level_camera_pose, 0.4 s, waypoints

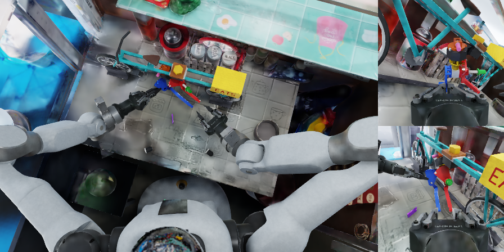R 48 1063 253, -49 57 66, 74 -13 66, 32. L -117 1108 347, 83 12 54, 51 -54 -67, 4. Camera 1182, 0 98 18, 100 0 0
R512766313451557566574487566032 L471777337583512554551446433004

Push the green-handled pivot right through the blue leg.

R512766315449551570576487564033 L474778339583512554551446433000
